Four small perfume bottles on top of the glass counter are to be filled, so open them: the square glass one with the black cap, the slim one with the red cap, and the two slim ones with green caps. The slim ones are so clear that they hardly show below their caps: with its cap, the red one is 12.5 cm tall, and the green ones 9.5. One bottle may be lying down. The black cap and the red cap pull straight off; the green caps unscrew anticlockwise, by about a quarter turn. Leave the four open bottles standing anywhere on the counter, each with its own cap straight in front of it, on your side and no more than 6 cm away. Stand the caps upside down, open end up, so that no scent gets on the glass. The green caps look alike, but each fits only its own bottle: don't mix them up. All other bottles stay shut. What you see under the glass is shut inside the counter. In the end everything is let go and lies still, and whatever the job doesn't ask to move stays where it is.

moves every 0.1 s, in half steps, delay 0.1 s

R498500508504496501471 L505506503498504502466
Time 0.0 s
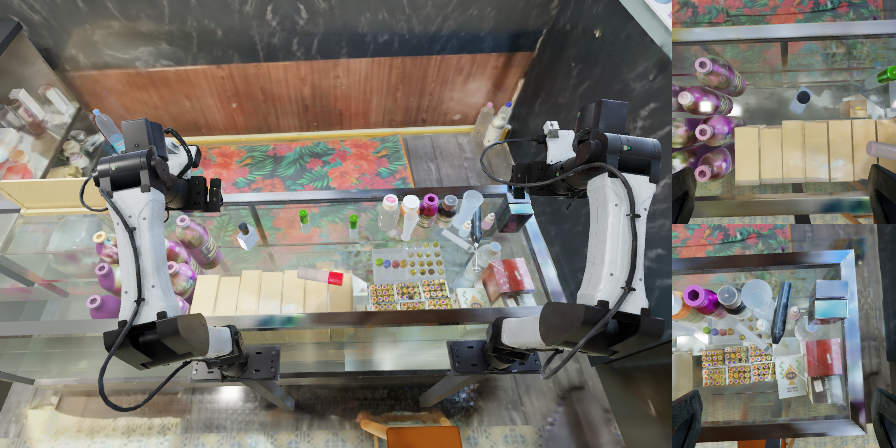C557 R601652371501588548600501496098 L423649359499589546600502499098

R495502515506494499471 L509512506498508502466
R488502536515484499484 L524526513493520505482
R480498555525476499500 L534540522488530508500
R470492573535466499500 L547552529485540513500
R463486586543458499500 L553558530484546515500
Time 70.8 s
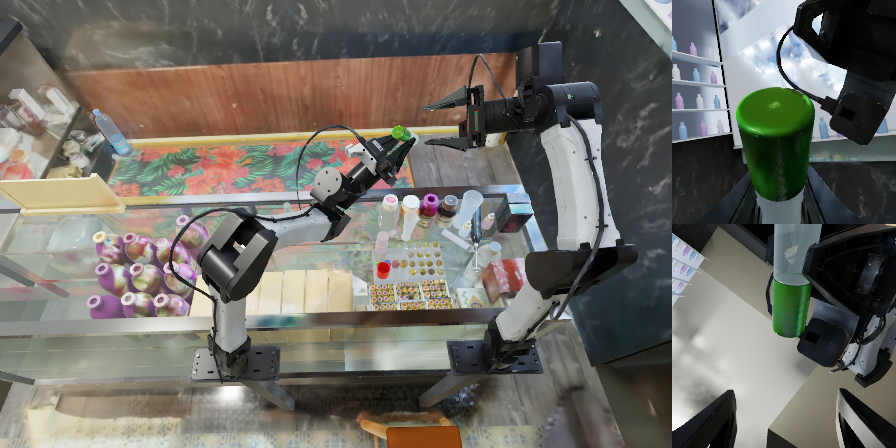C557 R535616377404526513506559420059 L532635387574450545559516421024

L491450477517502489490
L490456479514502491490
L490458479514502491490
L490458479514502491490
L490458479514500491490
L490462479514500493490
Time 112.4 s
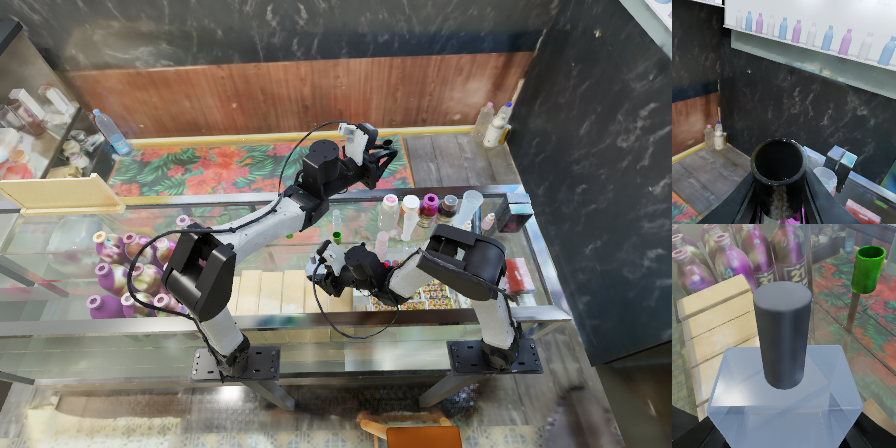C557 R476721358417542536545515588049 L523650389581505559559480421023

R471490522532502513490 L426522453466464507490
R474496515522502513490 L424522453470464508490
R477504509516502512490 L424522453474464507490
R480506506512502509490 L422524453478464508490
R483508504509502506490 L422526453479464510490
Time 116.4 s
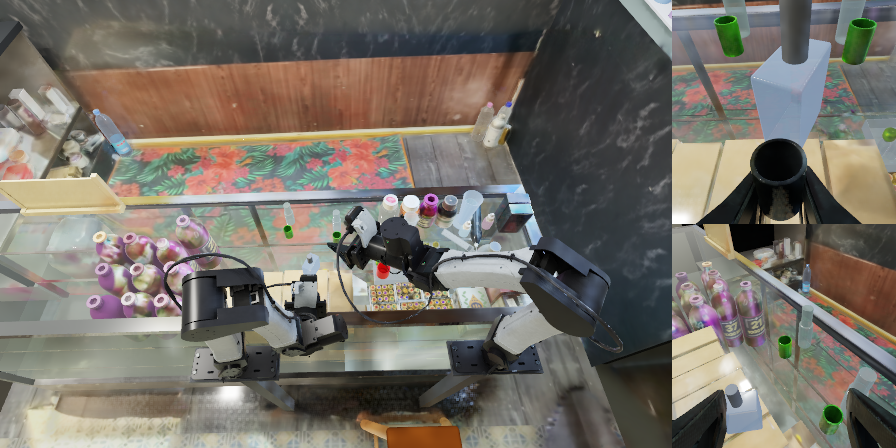C557 R493685366421531553556502583070 L476725340497540592600504502023

R498502498 L503502507509500498490
L503500507509500498490
L502500509508500500490
L500502508506500501490
L497502505
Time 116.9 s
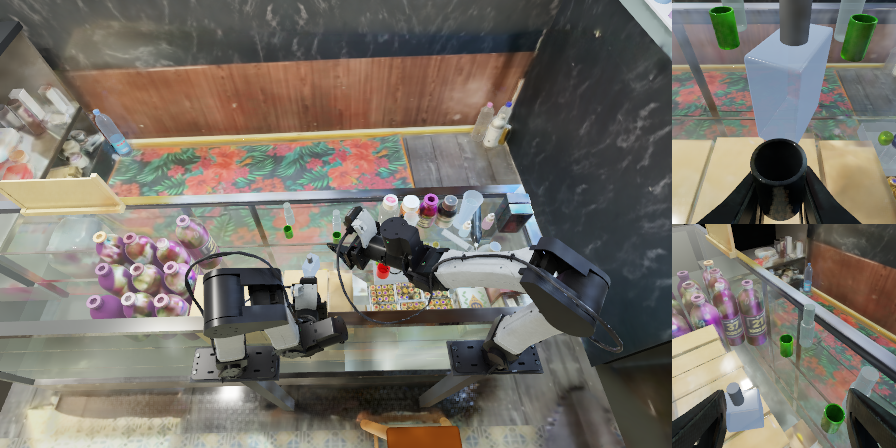C557 R493685366421531552556502583070 L477727341498537593600499502023

L498502502501502506490
hold
hold
L496502501
L496502501
L496502501
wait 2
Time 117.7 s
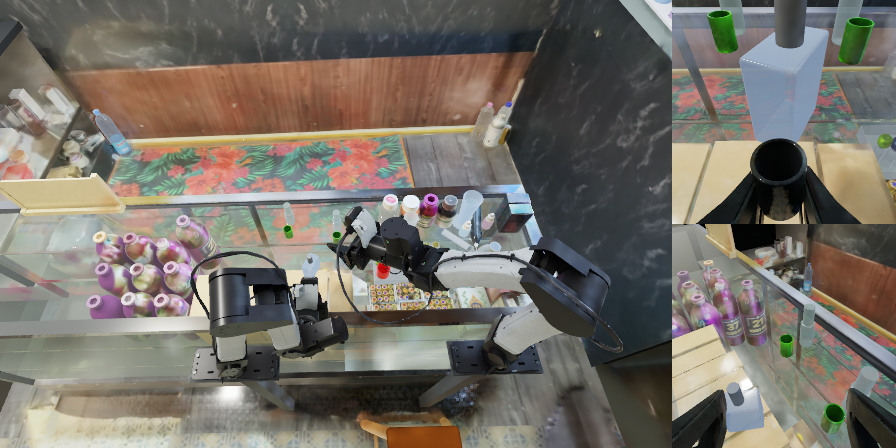C557 R493685366421531552556502583070 L477727341498536593600500502023

L496502499
hold
hold
hold
hold
hold
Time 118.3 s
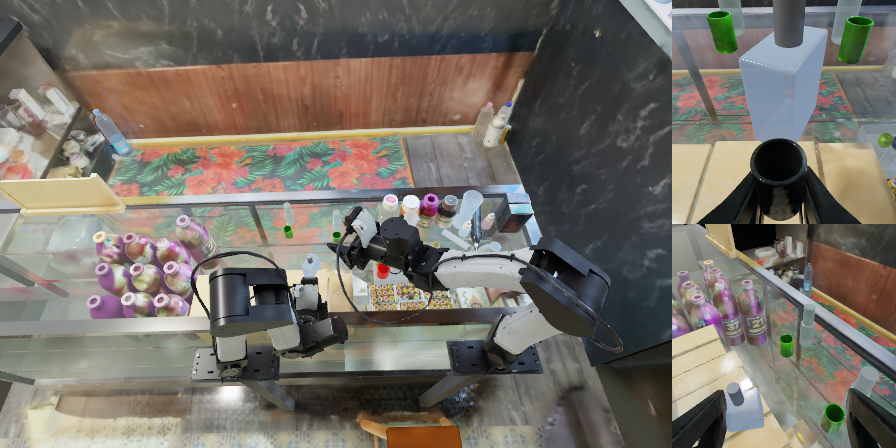C557 R493685366421531552556502583070 L477727341498536593600501501023

R507500506500502500500 L498500500500500502523
R514500511500504498500 L498500500500500500523
R532498523499508496500 L498496498500502500520
R548496535499510494500 L499492494500504500500
R566494543498512491500 L498478481500510500500
R574498545497514487500 L502466470500518498500
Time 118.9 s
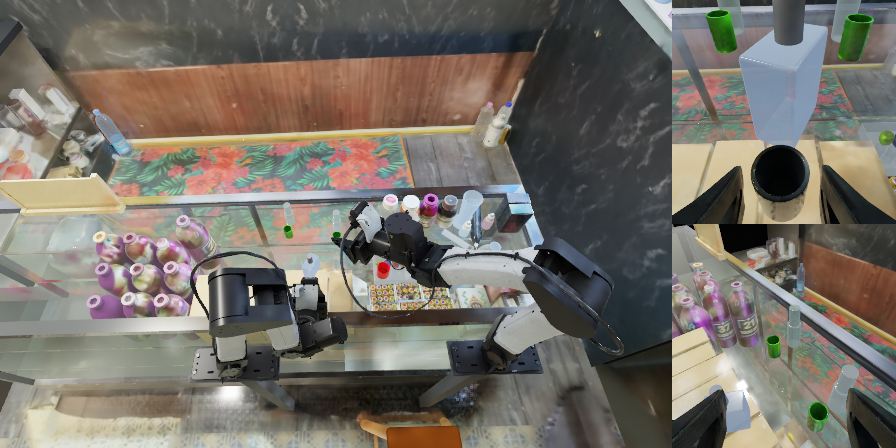C557 R498684371423531556560502580070 L476728340499536593600502500044

R579504540493514484500 L507448459500524498500
R580508536490512481500 L510440455502528498500
R583508530489512483500 L496442471497522505500
R584504528489512483500 L478452489491516512500
R583498524489512485500 L462462516481508522500
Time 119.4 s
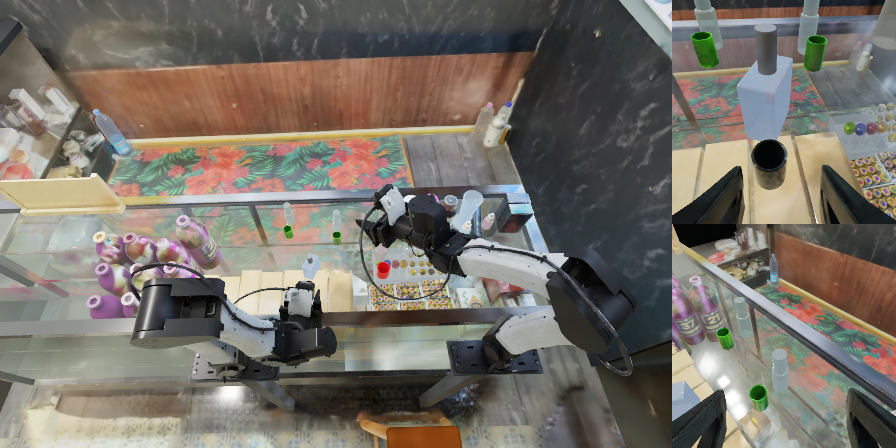C557 R514682381433536564569501572070 L477717333515538591599496485044

R581496522489512485500 L449468536472502527500
R583490516489512485500 L447472546465502529500
R583488512488512487500 L459466546460510526500
R585488504486512487500 L476454546459518518500
R586490500486512489500 L482446543461524510500
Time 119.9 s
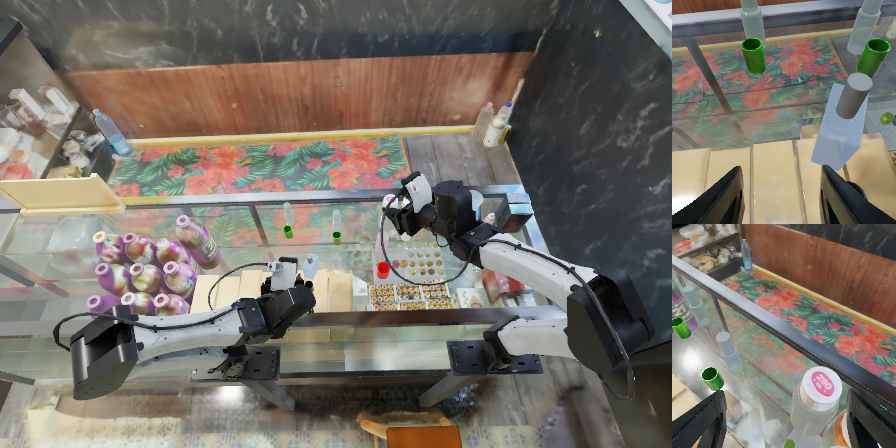C557 R532680387443543570577500563070 L464710343504556583600505492044

R587492494484512488500 L489440541469530503500
R586492488484512488500 L495432540475534495500
R586492480484512490500 L499422541484538488500
R584490473483512492500 L503412544493538484500
R579492468483512492500 L506404546503540484500
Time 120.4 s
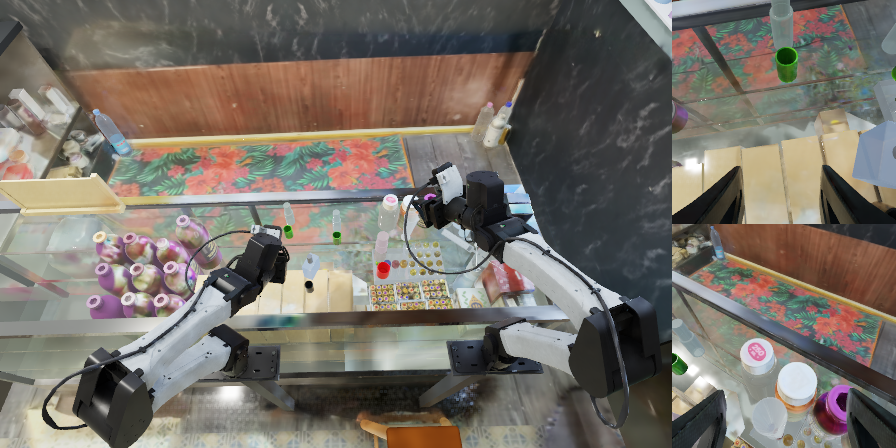C557 R551677388454549574585500553070 L454700352506572569599504487044

R573492465483512494500 L510400549512540484500
R552496466483506494500 L516412540515536487500
R540498468484504497500 L517408543521534488500
R527500471486502497500 L517406545524532491500
R524500473488502497500 L512402550528526492500
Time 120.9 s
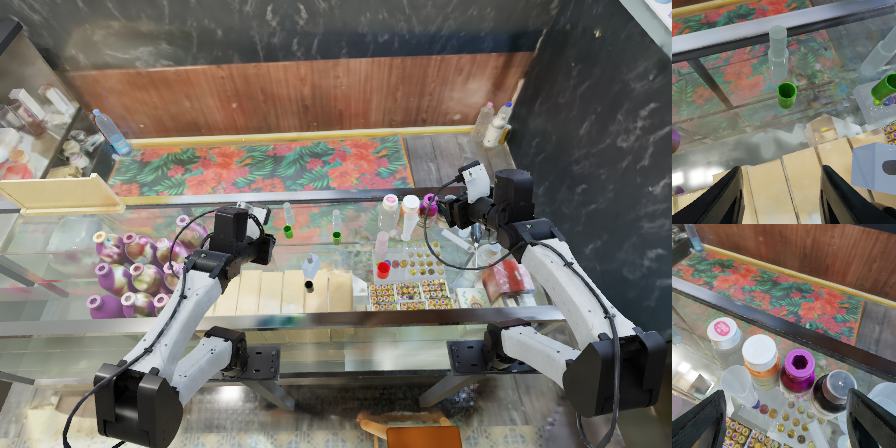C557 R564674385462554575590501544070 L449690359520573566596498473044

R522498476490502498500 L513404546530524492500
R514496483492500498500 L517420534526518493500
R507496485494498499500 L516424532526516493500
R503496488 L513426534526514495500
R503496488 L510422537526512495500
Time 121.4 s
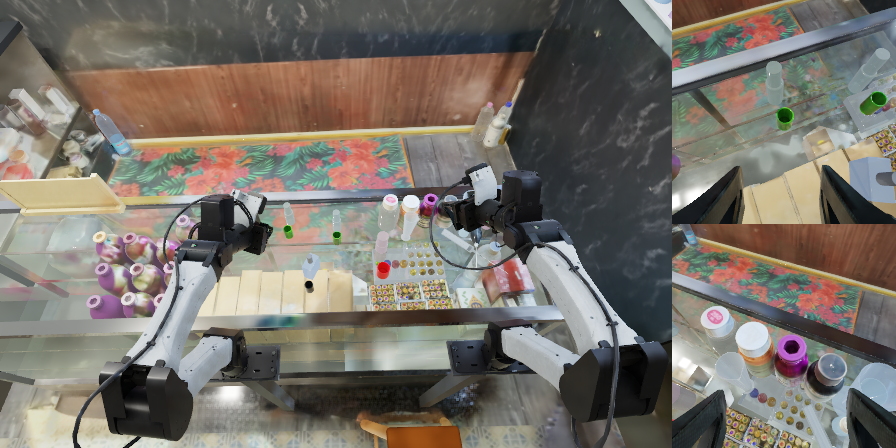C557 R567675382464557574591502542070 L448684363527569568594497465044

R504494489 L511422535526510495500
R504494491 L511424533526510495500
R504494491 L510428531526508495500
R502496492 L507428532526508495500
R502496492 L507428532526508495500
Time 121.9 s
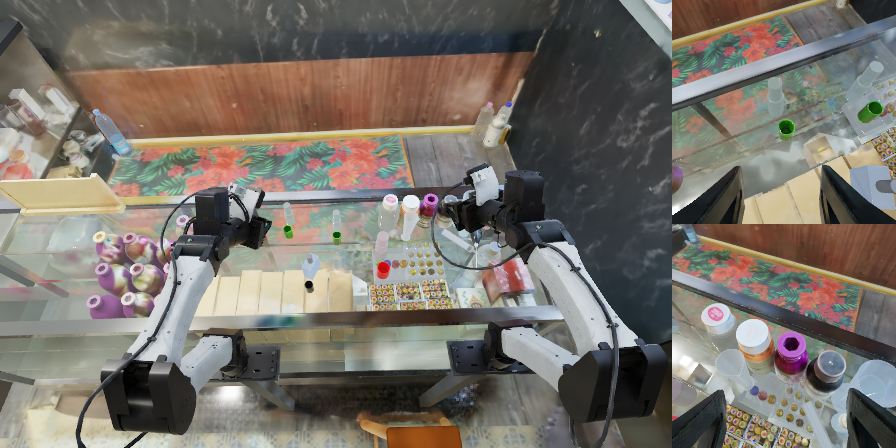C557 R568675382464558573590502543070 L448681365530566569593498462044

R501496494 L508430530526508495500
R501496494 L510432529525506497500
R501496494 L511436527523506497500
R501496494 L511436527523506497500
R501496496 L511438525523506497500
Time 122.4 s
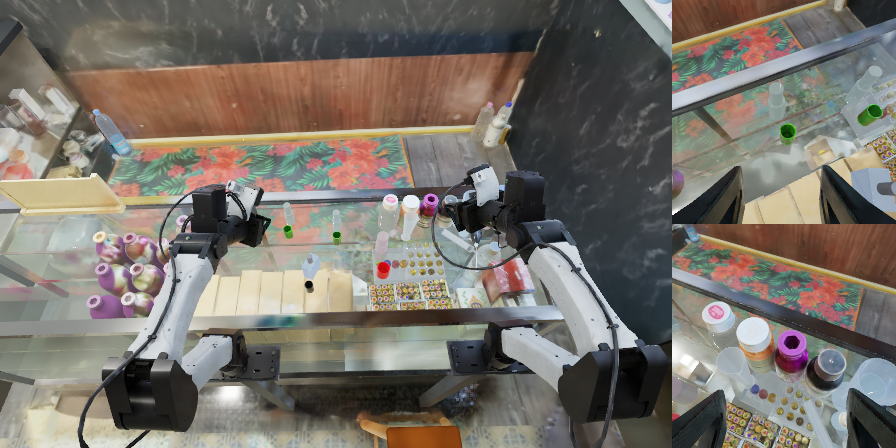C557 R568674381464558573590502543070 L447679366531566569592498461044

L511438525523504497500
L509446523521504496500
L507460516517502498500
L506476510511502498500
L503486503506502499500
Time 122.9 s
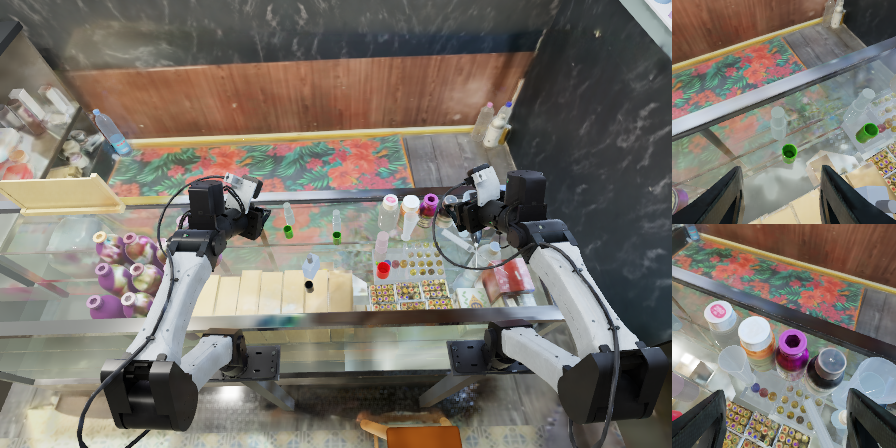C557 R568674381463558573590502544070 L448674369533560573591500460044

L502490500
L500494500
hold
hold
hold
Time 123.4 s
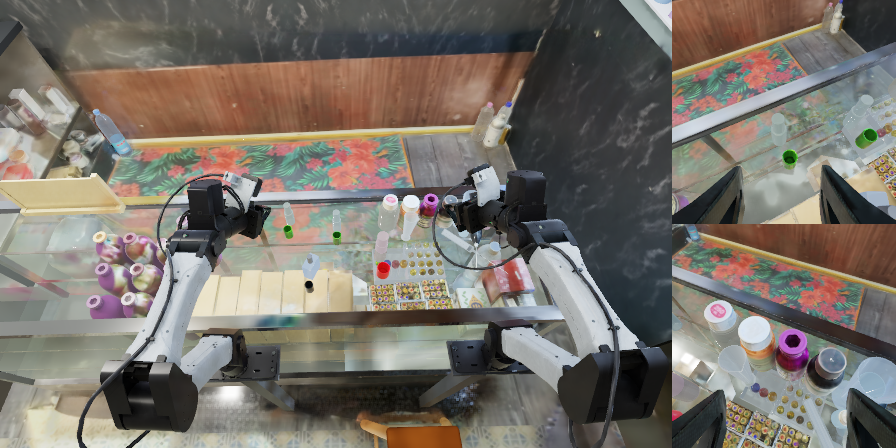C557 R568674381463558572590502544070 L449673370533558575591500459044

hold
hold
hold
hold
hold
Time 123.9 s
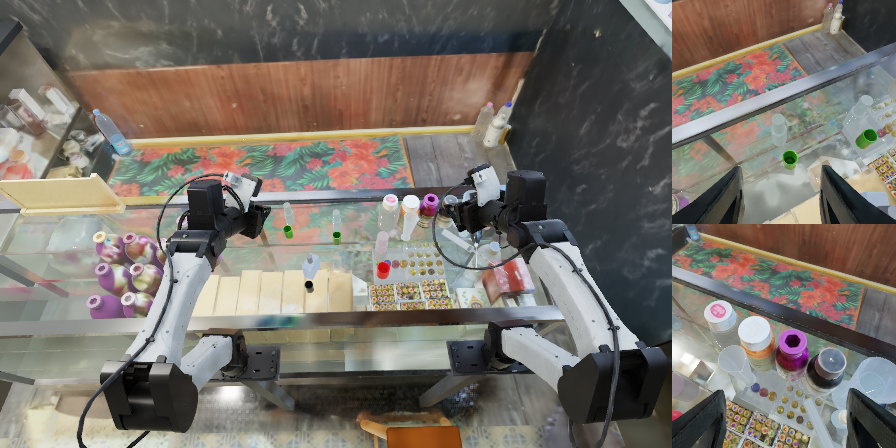C557 R568674381463558572590502544070 L449672370533558575591500459044

hold
hold
hold
hold
hold
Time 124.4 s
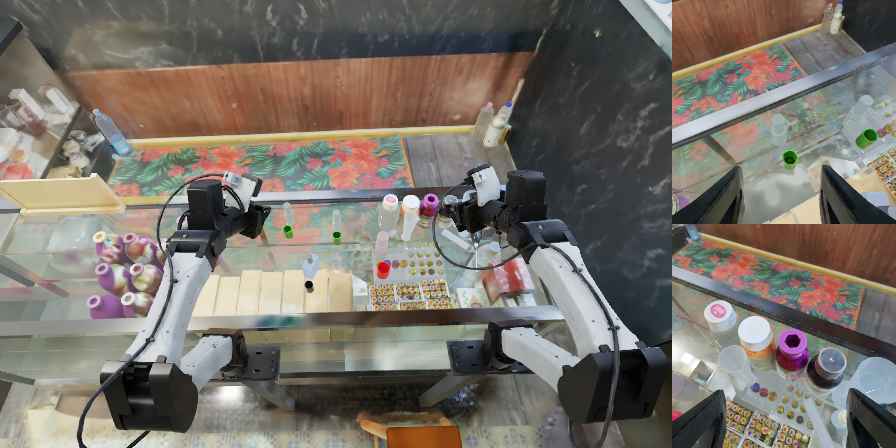C557 R568674381463558572590502544070 L449672370533558575591500459044

done
